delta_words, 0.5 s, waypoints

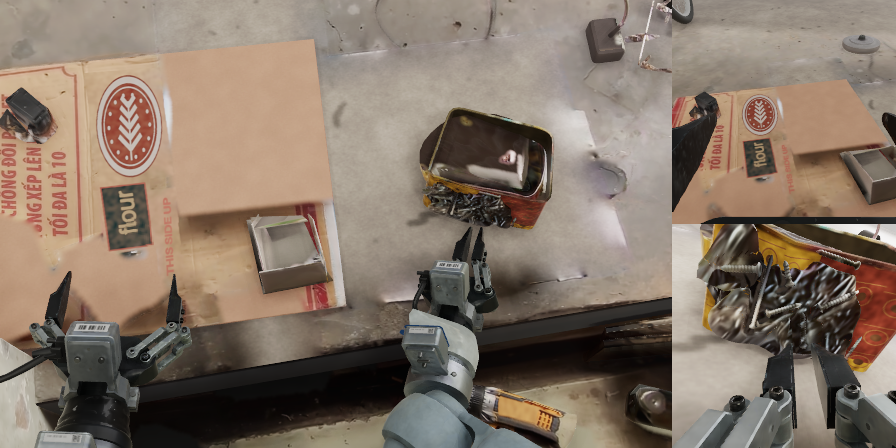R 181 1046 417, 28 27 92, 91 -37 -18, 13. L -212 815 283, 0 28 96, 100 4 -1, 101. Camera 1078, 0 92 38, 100 0 0

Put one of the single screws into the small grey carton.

R right 7 away 20 tipaway 0 close 1
